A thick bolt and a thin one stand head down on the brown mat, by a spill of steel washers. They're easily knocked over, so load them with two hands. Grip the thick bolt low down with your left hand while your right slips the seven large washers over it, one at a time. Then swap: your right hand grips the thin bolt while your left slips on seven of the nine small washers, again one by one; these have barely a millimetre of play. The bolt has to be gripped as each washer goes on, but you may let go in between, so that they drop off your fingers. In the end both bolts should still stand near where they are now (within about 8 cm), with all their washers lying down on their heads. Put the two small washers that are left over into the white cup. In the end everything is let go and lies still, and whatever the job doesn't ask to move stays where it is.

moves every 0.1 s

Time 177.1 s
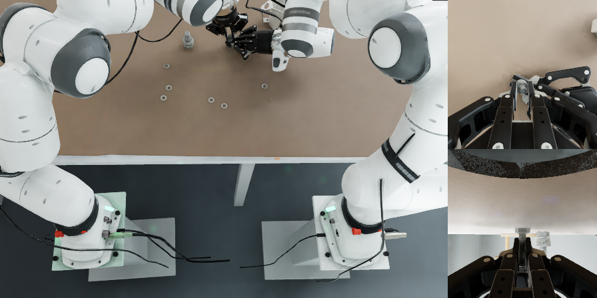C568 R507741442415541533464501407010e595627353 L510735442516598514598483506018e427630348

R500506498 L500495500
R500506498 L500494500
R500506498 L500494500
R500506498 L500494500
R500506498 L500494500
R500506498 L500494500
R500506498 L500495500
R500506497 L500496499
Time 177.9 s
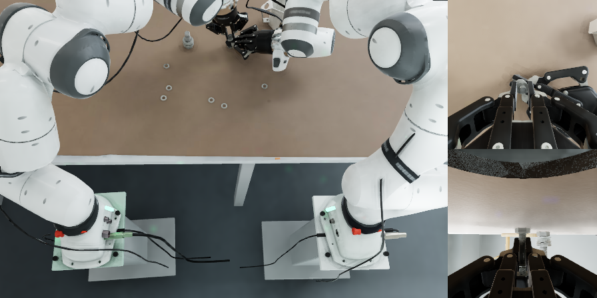C568 R508741443415541533464501407010e595627353 L510734442517598514598482506018e427630347

R500506497
R499506497
R499506497
R499506497 L499502499
R499506497 L499502499
R499506497 L499502499
R499506497 L499502499
R499506497 L499502499
R499506497 L499502499
R499506497 L499502499
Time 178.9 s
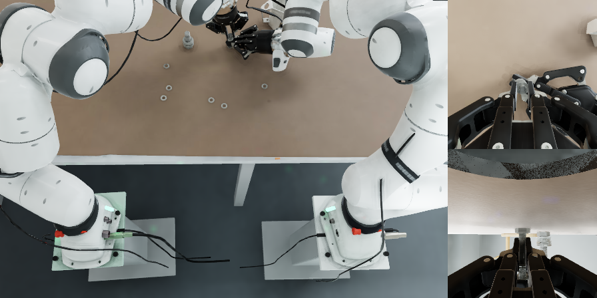C568 R508741443415541533464501407010e595627353 L511733442517597515598482506018e427629347

R499506497 L499502499499500500514
R499506497 L499502499499500500513
R499506497 L499502499499500500514
R499506497 L500501499499500500505
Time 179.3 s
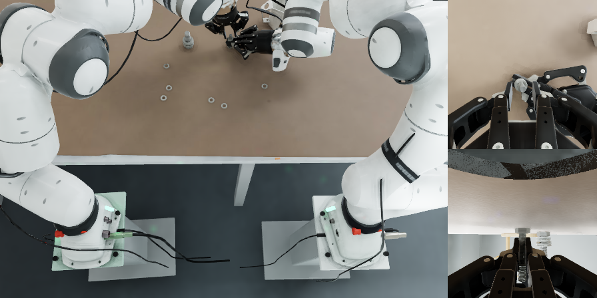C568 R508741443415541533464501407010e595627353 L510733442517597515598482506031e427629347

R499506497 L500497499499500500511
R499506497 L500493500499500500510
R499506497 L500481500499500500510
R499506497 L500470500
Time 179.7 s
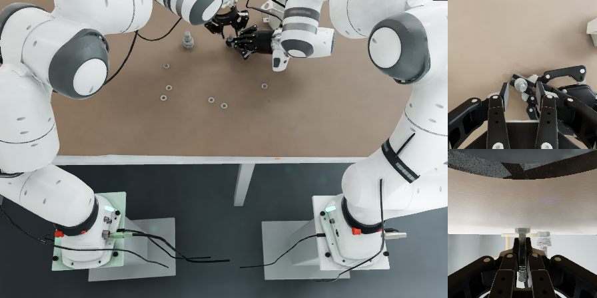C568 R508741443415541533464501407010e595627353 L510732442517597515598482506042e427629346

R499506497 L487467494498500501500
R499506497 L475469489497500502500
R499506497 L463482484496500503500
R499506497 L455494480496501503500
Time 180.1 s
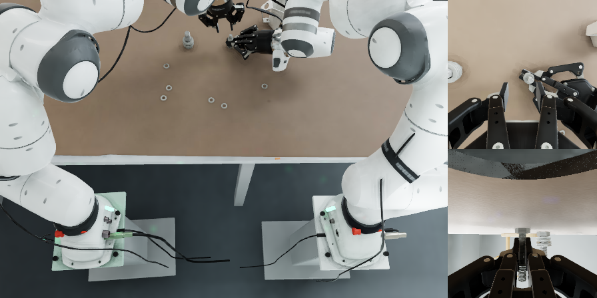C568 R508741443415541533464501407010e595627353 L504725441513598514599485507042e424625343

R499506497 L454504477495501503500
R499506497 L453508475495501503500
R499506497 L453508474495501503500
R499506497 L455506475495501502500
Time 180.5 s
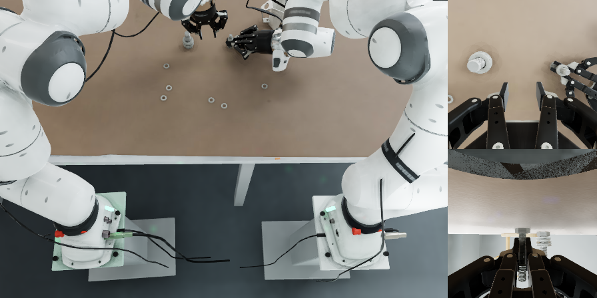C568 R508741443415541533464501407010e595627353 L491728436509599510599490508042e419622338

R499506497 L454505475495501502500
R499506497 L454505476495501502500
R499506497 L454505476495501502500
R499506497 L454505476495501502500
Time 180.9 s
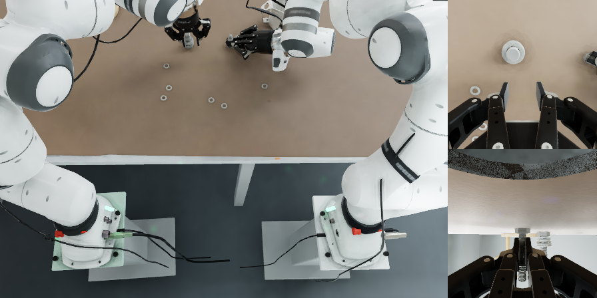C568 R508741443415541533464501407010e595627353 L477731431505600506600495508042e416619334

R499506497 L454504476495501503500
R499506497 L458503477496501502500
R499506497 L461504478496501502500
R499506497 L462506478496501502500
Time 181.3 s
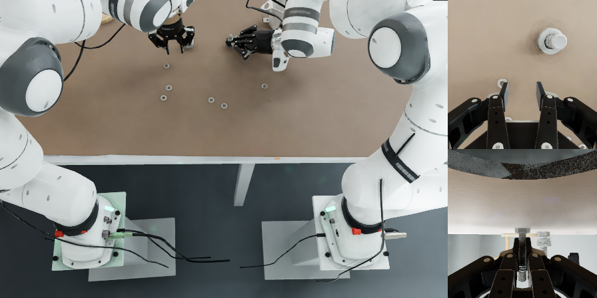C568 R508741443415541533464501407010e595627353 L464734426501600502600499508042e413617330

R499506497 L473503483497501501500
R499506497 L481507487
R499506497 L487510490
R499506497 L492515493
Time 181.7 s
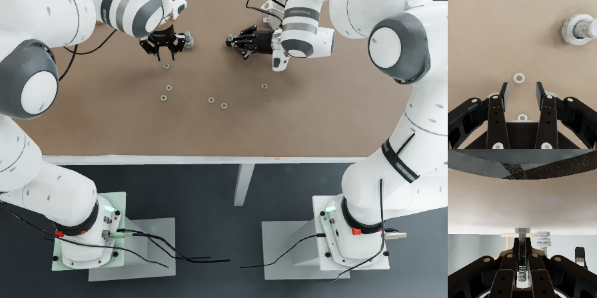C568 R508741443415541533464501407010e595627353 L458738422499600499600501509042e411616328

R499506497 L495517497
R499506497 L498514500
R499506497 L500513503
R499506497 L501513505
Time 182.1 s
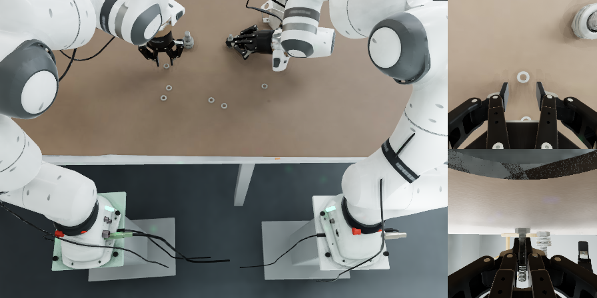C568 R508741443415541533464501407010e595627353 L457742420499600499600501509042e411616328

R499506497 L501511506
R499506497 L501511506
R499506497 L501512506
R499506497 L502511507
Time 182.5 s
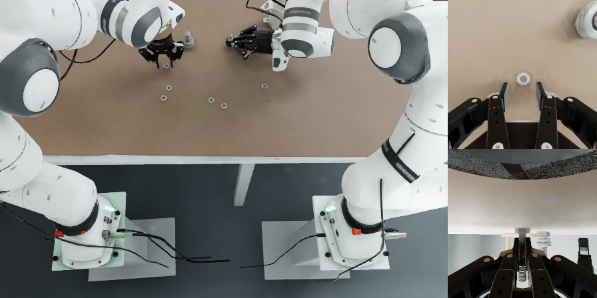C568 R508741443415541533464501407010e595627353 L457744419499600499600501509042e412616329

R499506497 L502511507
R499506497 L501510507
R499506497 L501509507
R499506497 L501508507
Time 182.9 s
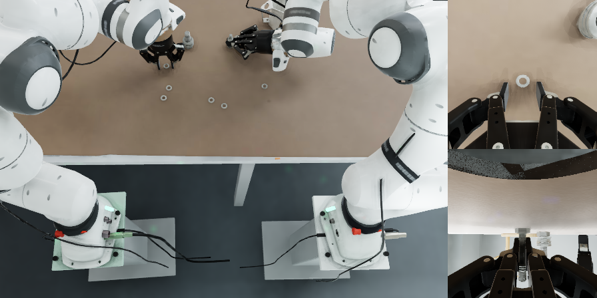C568 R508741443415541533464501407010e595627353 L457746420499600499600501509042e412617330

R499506497 L501507507
R499506497 L501506507
R499506497 L501505506
R499506497 L501504506
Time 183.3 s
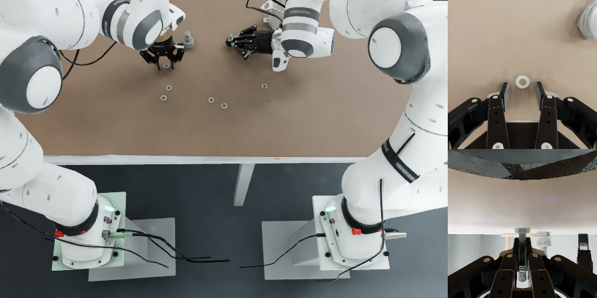C568 R508741443415541533464501407010e595627353 L457746420500600499600501509042e412617331

R499506497 L500504506
R499506497 L500504506
R499506497 L500503504
R499506497 L501502503
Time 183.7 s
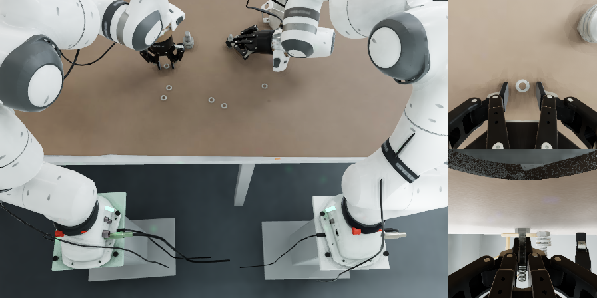C568 R508741443415541533464501407010e595627353 L457747421500600500600500508042e412617332

R499506497 L501501502
R499506497 L501501502
R499506497
R499506497
R499506497
R499506497
R499506497
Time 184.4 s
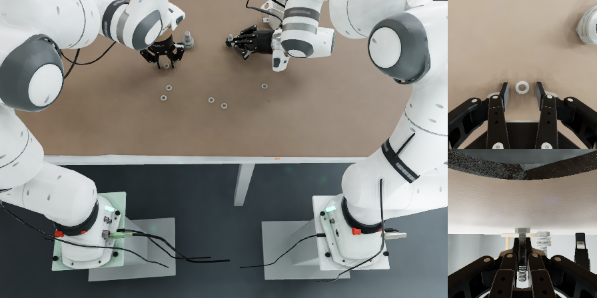C568 R508741443415541533464501407010e595627353 L457747421500600500600500508042e412617332

R499506497
R499506497
R499506497
R499506497
R499506497 L500500498
R499506497 L500498498
R499506497 L500498498499500501460
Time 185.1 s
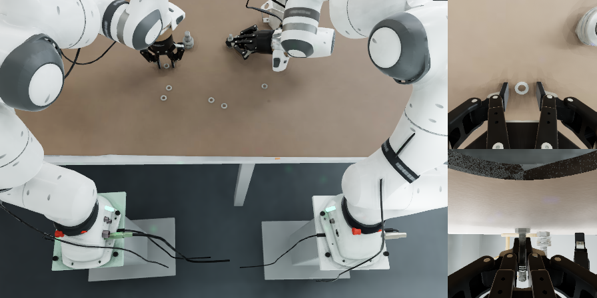C568 R508741443415541533464501407010e595627353 L457747422500600500600500508041e412617332

R499506497 L500498498499500501460
R499506497 L500498498499500501460
R499506497 L499496496499500501476
R499506497 L499496495499500501481
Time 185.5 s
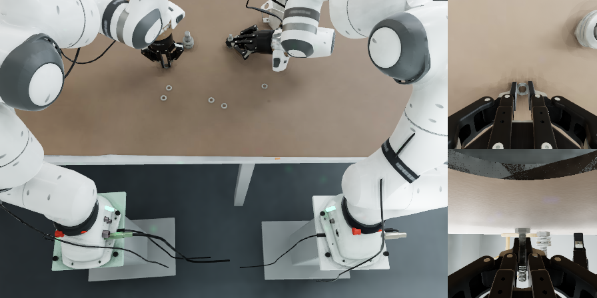C568 R508741443415541533464501407010e595627353 L457747422500600501600499508018e412617332

R499506497 L499496495499500501481
R499506497 L499493495499500501481
R499506497 L499490495
R499506497 L501480496
R499506497 L503470496
R499506497 L515463501500500499490
R499506497 L527459503502500497490
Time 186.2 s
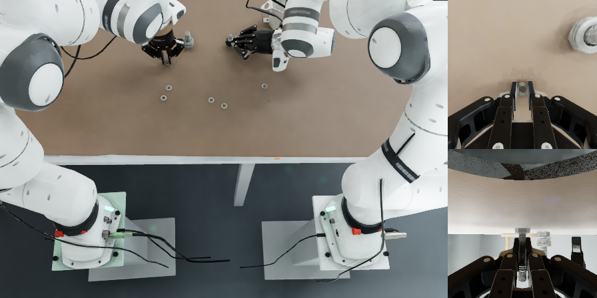C568 R508741443415541533464501407010e595627353 L459743424501600501600499507018e412617332

R499506497 L538462504503500496490
R499506497 L545466503503500496490
R499506497 L543472501502499496490
R499506497 L544476503502498496490
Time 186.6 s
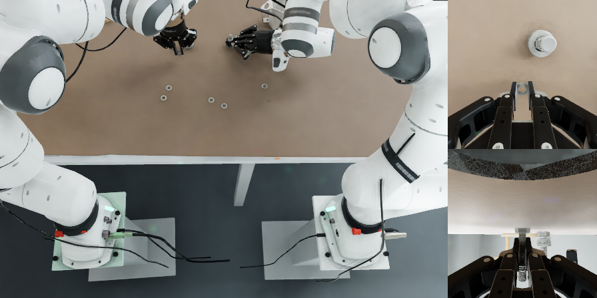C568 R508741443415541533464501407010e595627353 L470736428505600505600495505018e414617332

R499506497 L546479506502497496490
R499506497 L544482507502497496490
R499506497 L546482509502497496490
R499506497 L548482511502497495490
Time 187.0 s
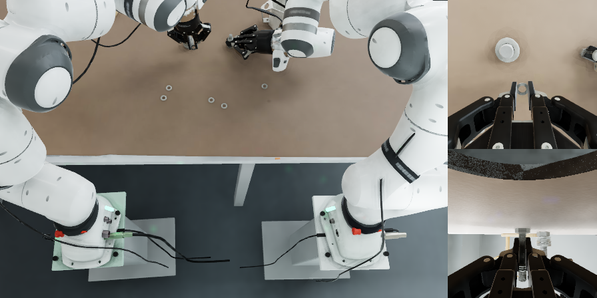C568 R508741443415541533464501407010e595627353 L482732431509599508599491504018e416619334

R499506497 L546482511503496495490
R499506497 L547481512503496495490
R499506497 L547481512503497495490
R499506497 L542481511503497496490
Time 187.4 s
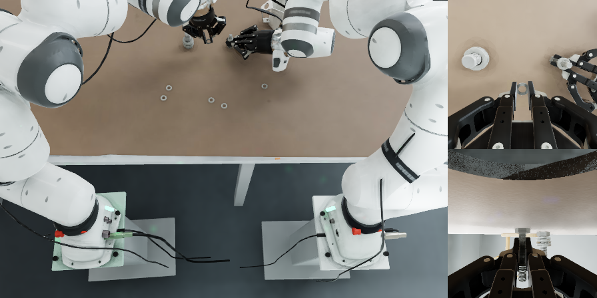C568 R508741443415541533464501407010e595627353 L494729435513599510599486504018e419622338

R499506497 L538483510504497496490
R499506497 L533485509504497497490
R499506497 L528486507503497497490
R499506497 L520487505503497498490
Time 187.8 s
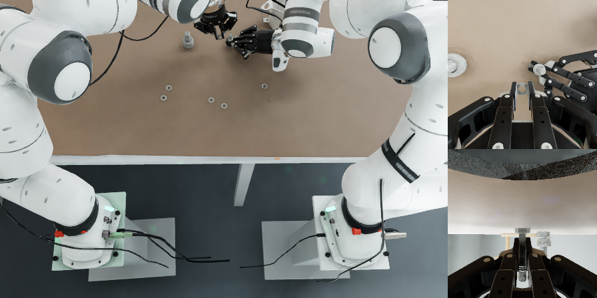C568 R508741443415541533464501407010e595627353 L502728437517598512598483505018e422624341

R499506497 L517488505503498499490
R499506497 L515488505502498500490
R499506497 L515489505502498500490
R499506497 L515489505502497500490
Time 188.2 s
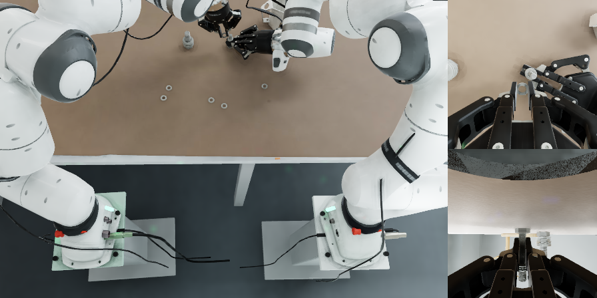C568 R508741443415541533464501407010e595627353 L506728439518598512598481504018e423625343

R499506497 L512489504502497501490
R499506497 L511490504502497501490
R499506497 L510490504502498502490
R499506497 L508490503502498502490
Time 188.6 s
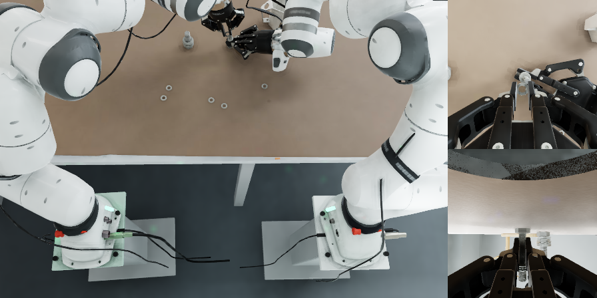C568 R508741443415541533464501407010e595627353 L508729441519597513598480505018e425627345

R499506497 L506489501502498502490
R499506497 L504488500501498502490
R499506497 L503487499501497502490
R499506497 L503487498501497502490
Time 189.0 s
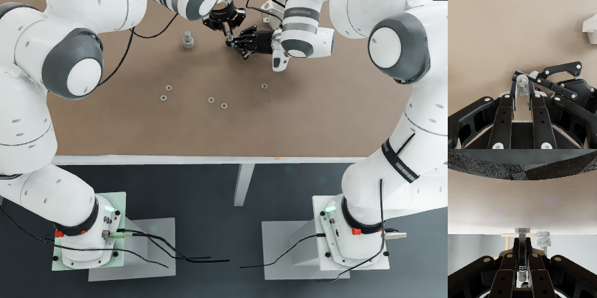C568 R508741443415541533464501407010e595627353 L509729442519597513598480505018e425628345

R499506497 L502487497501498502490
R499506497 L502488497
R499506497 L500491497
R499506497 L498494497
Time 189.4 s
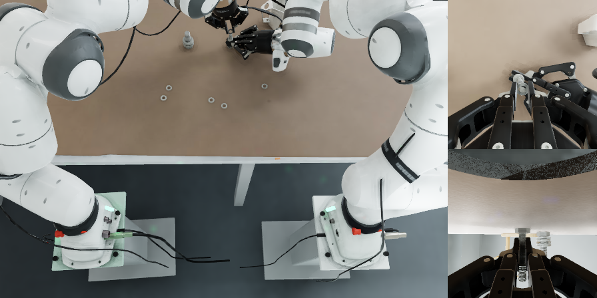C568 R508741443415541533464501407010e595627353 L510727442517597514598482506018e426628345

R499506497 L497496497
R499506497 L496498497
R499506497 L497498497
R499506497 L497500497
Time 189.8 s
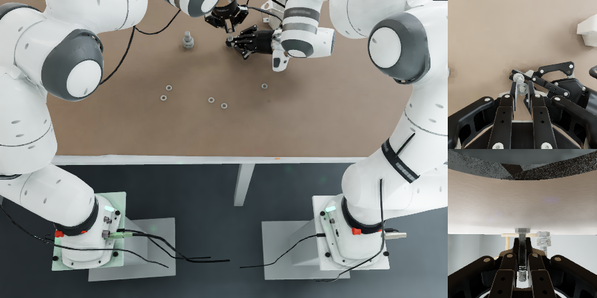C568 R508741443415541533464501407010e595627353 L510726442517598514598482506018e425627345

R499506497 L497501497
R499506497 L497502497
R499506497 L498501498
R499506497
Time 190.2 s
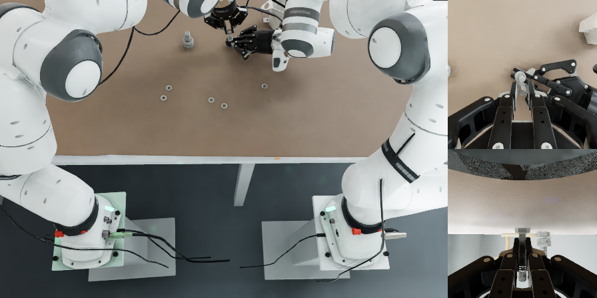C568 R508741443415541533464501407010e595627353 L509726441517598513598482506018e425627344

R499506497
R499506497
R499506497
R499506497 L500500502
R499506497 L500501502
R499506497
R499506497
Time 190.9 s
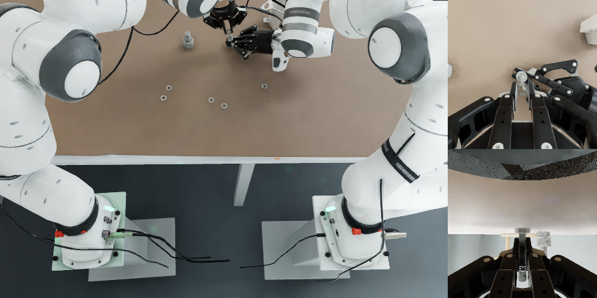C568 R508741443415541533464501407010e595627353 L509726441517598514598482506018e425627344

R499506497 L502500501
R499506497
R500506497
R500506497
R500506497
R500506497
R500506497
R500506497 L501503502
R500506497 L501505503
R500506497 L502507504
R500506497 L502509505
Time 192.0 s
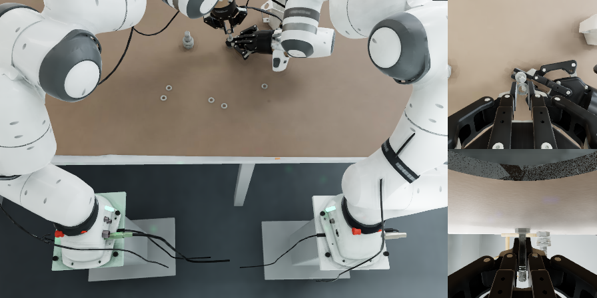C568 R508741443415541533464501407010e595627353 L509726441517598514598482506018e425627344

R500506497 L503511505
R500506497 L503513505
R500506497 L503513505
R500506497 L502513504
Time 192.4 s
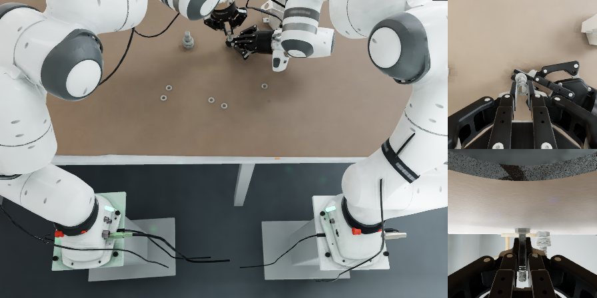C568 R508741442415541533464501407010e595627353 L509728441517598514598482506018e425627345

R500506497 L502512505
R500506497 L502511505
R500506497 L503510505
R500506497 L503509506
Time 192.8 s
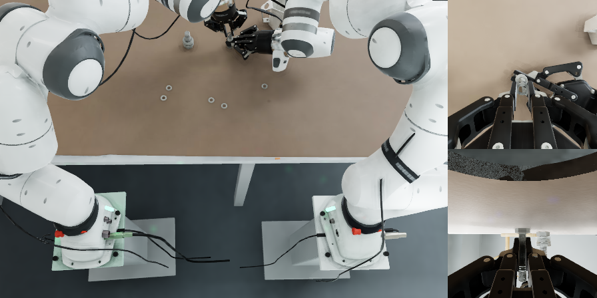C568 R508741442415541533464501407010e595627353 L510730441517598514598482506018e426628346

R500506497 L504509506
R500506497 L504509507
R500506497 L505508507
R500506497 L506508508
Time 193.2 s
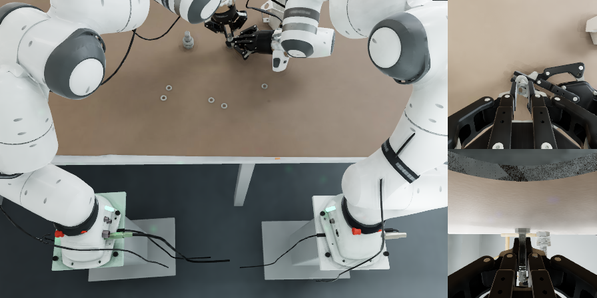C568 R508741442415541533464501407010e595627353 L510731441517598514598482506018e426628346

R500506498 L504509507
R500506498 L503509505
R500506498 L503509505
R500506498 L503509505
R500506498 L503509505
R500506498 L502509505
R500506498 L502509505
R500506498 L502509504
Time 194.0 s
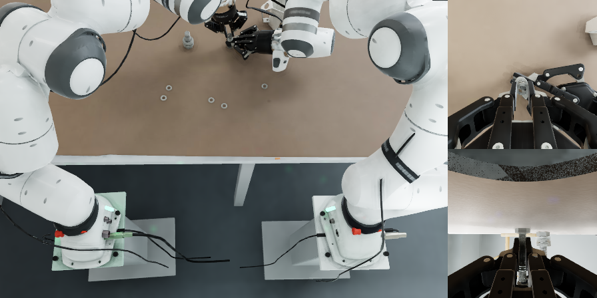C568 R508741442415541533464501407010e595627353 L510732442518597514598481506018e426629346

R500506498 L502509504
R500506498 L502508503
R500506498 L502508502
R500506498 L501508501
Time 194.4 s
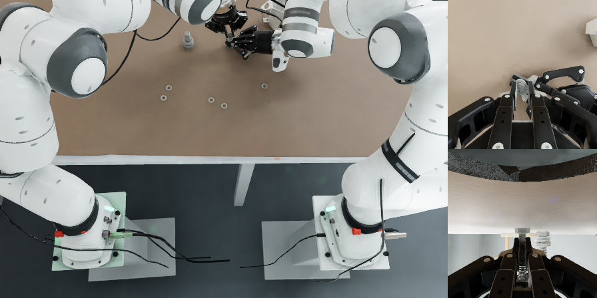C568 R507741442415541533464501407010e595627353 L510733442518597514598481506018e426629347

R500506498 L501505501
R500506498 L501497501
R500506498 L501494501
R500506498 L501494501
R500506498 L501494501
R500506498 L501494501
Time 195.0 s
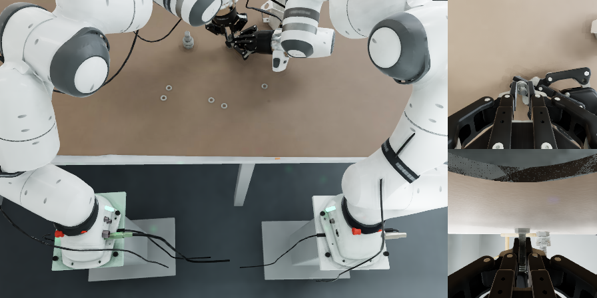C568 R507741442415541533464501407010e595627353 L510735442517598513598482506018e427630348

R500506498 L501494500
R500506498 L501495501
R500506498 L501495501
R500506498 L501496501
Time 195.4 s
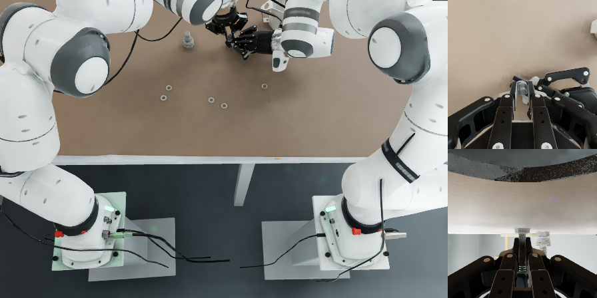C568 R507741442415541533464501407010e595627353 L510735442517598513598482506018e427630348

R500506498 L501496500
R500506498 L501497500
R500506498 L501497500
R500506498 L501497500501500500514
R500506498 L501497500501500500513
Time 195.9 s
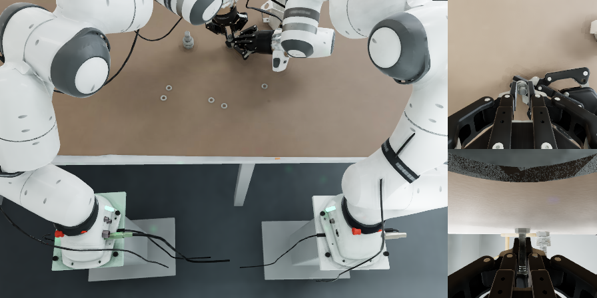C568 R508741442415541533464501407010e595627353 L510734443517598514598482506022e427630348

R500506498 L501497500501500499513
R500506498 L499499499500500500505
R500506498 L495500497500500500510
R500506498 L494497496499499501510
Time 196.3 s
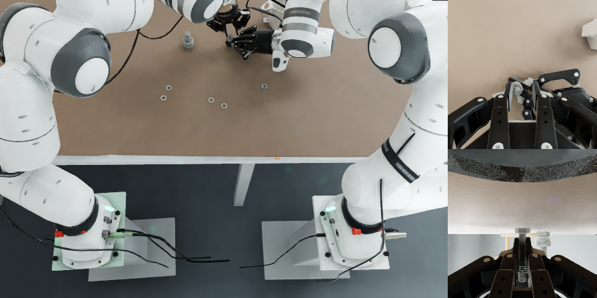C568 R508741442415541533464501407010e595627353 L512732444518597515598481506036e427630348

R500506498 L494486496499499501511
R500506498 L494476496
R500506498 L494464493
R500506498 L493456491
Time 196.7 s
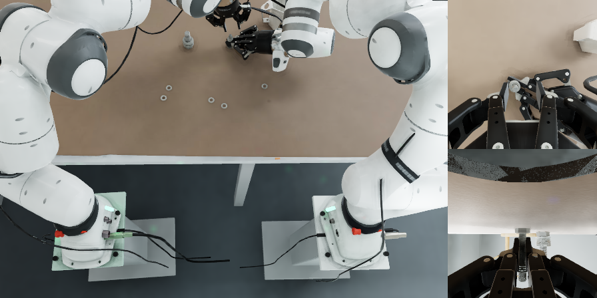C568 R508741442415541533464501407010e595627353 L512725444518597516598481506042e426628346

R500506498 L490470475496500502500
R500506498 L487487461495500503500
R500506498 L487502457494500503500
R500506498 L485514450493501504500
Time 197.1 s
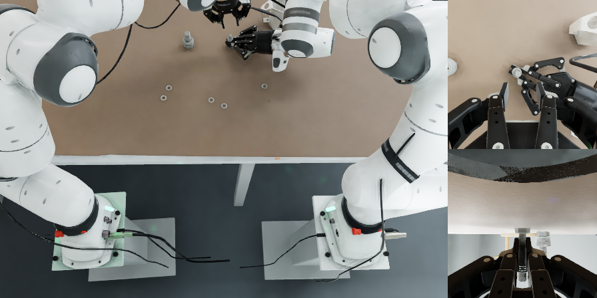C568 R507741442415541533464501407010e595627353 L510718439515598515598484507042e424624341

R500506498 L482518446493501504500
R500506498 L481518444493500504500
R500506498 L480517442494500504500
R500506498 L480516441494500504500
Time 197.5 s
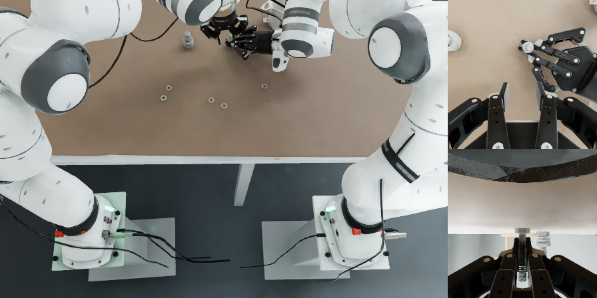C568 R507741442415541533464501407010e595627353 L507723426511599511599489507042e423621335

R500506498 L480516442494500504500
R500506498 L480516443494500504500
R500506498 L480516442494500504500
R500506498 L481516444495500503500
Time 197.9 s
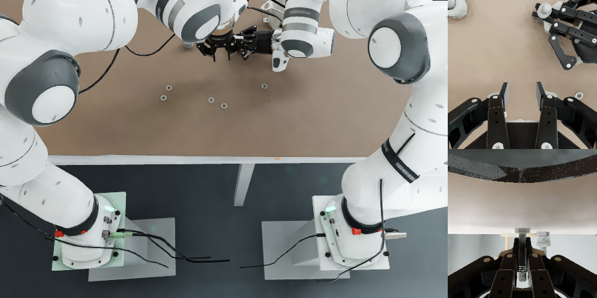C568 R507741442415541533464501407010e595627353 L503727413506600507600494507042e420618329

R500506498 L480516443495499503500
R500506498 L480516443495499503500
R500506498 L482514448495499502500
R500506498 L484516452495500502500
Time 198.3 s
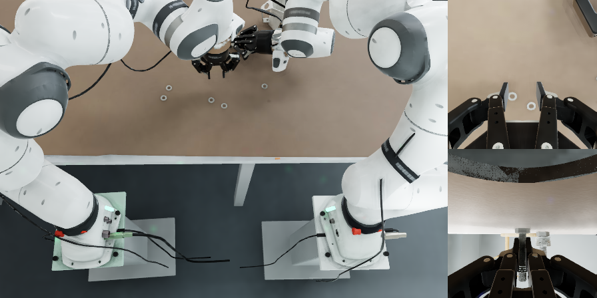C568 R507741442415541533464501407010e595627353 L498732400501600504600499507042e418616324

R500506498 L486517454495500502500
R500506498 L489521462496499501500
R500506498 L491523469496499500500
R500506498 L493525477497499499500
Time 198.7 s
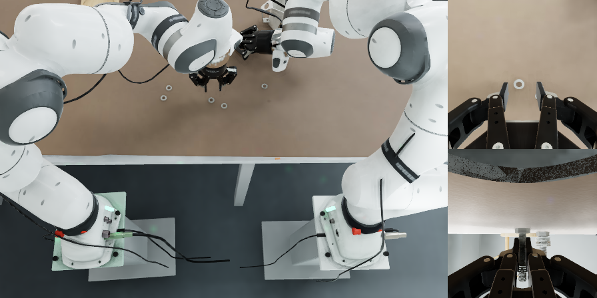C568 R507741442415541533464501407010e595627353 L496737392498600502600502507042e418615322

R500506498 L495524483497499498500
R500506498 L497521487498499498500
R500506498 L499519489
R500506498 L500519491
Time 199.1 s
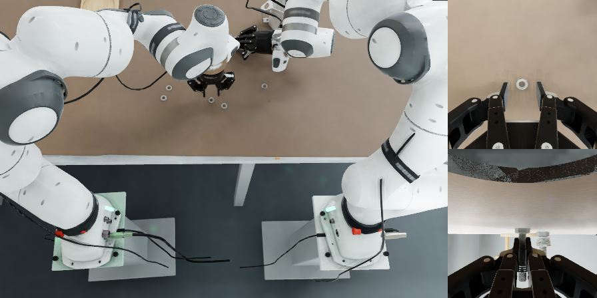C568 R507741442415541533464501407010e595627353 L495741391499600502600501508042e418615322

R500506498 L500516491
R500506498 L500517492
R500506498 L500517492
R500506498 L500517493
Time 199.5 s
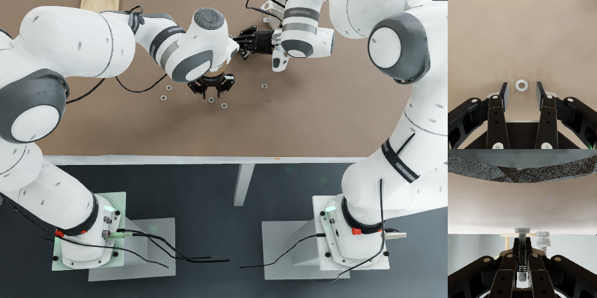C568 R507741442415541533464501407010e595627353 L495743390500600502600500508042e418615322

R501506498 L500517493
R501506498 L499516493
R501506498 L499515494
R501506498 L499514494
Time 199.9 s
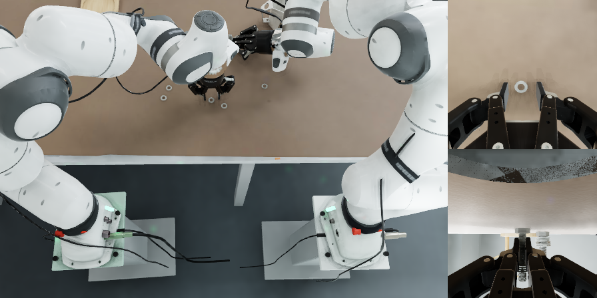C568 R507741442415541533464501407010e595627353 L495745390500600501600500508042e419616323

R501506498 L499513494
R501506498 L498512494
R501506498 L498511494
R501506498 L498510494
